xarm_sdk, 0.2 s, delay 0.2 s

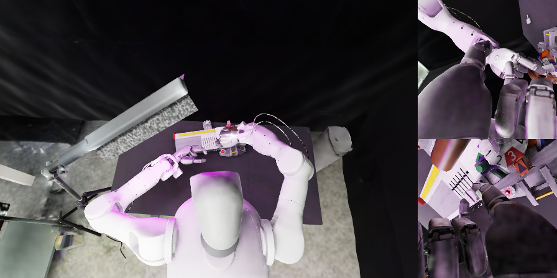R 534 -26 103, 50 34 -79, 26 -94 -24, 17, tips -42 -83 196, -42 -109 197, -26 -79 97, -5 -80 91, 14 -85 82. L 391 63 200, -20 -96 -20, 91 -10 -41, 37, tips -45 79 194, -44 126 194, -22 83 95, -3 85 90, 15 90 78. Camera 7 29 1301, 40 1 -91, 1 -100 -1
right.set_servo_cartesian([533.9, -26.5, 103.1, -163.5, -34.1, 6.0])
right.set_gripper_position(153)
right.move_thumb(-41.6, -82.5, 195.8)
right.move_index(-41.9, -109.2, 196.8)
right.move_middle(-25.5, -78.7, 97.0)
right.move_ring(-4.5, -80.4, 90.8)
right.move_little(14.0, -84.7, 81.8)
left.set_servo_cartesian([391.2, 63.0, 200.0, -115.9, 63.1, 144.9])
left.set_gripper_position(324)
left.move_thumb(-44.6, 79.0, 193.9)
left.move_index(-43.9, 126.1, 194.5)
left.move_middle(-22.2, 83.2, 95.4)
left.move_ring(-3.1, 85.0, 89.7)
left.move_little(15.4, 89.9, 78.1)

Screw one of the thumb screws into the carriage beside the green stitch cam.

right.set_servo_cartesian([534.2, -26.5, 97.4, -163.6, -34.1, 6.1])
right.set_gripper_position(0)
right.move_thumb(-41.8, -82.1, 196.0)
right.move_index(-41.8, -109.1, 196.7)
left.set_servo_cartesian([391.3, 63.1, 199.8, -115.9, 63.1, 144.9])
left.set_gripper_position(337)
left.move_thumb(-44.5, 79.3, 193.8)
left.move_index(-43.7, 125.7, 194.4)
left.move_middle(-22.2, 83.3, 95.3)
